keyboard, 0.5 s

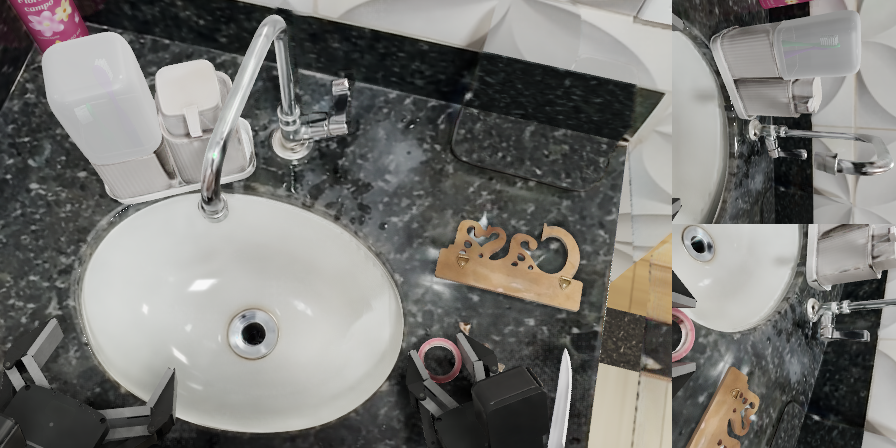R 99 702 134, -29 53 80, 94 0 34, 41. L -187 651 145, 37 28 89, 93 -2 -38, 107. Camera 750, 0 93 36, 100 0 0

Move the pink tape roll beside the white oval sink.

R> a3 f12 s28 q1 x13
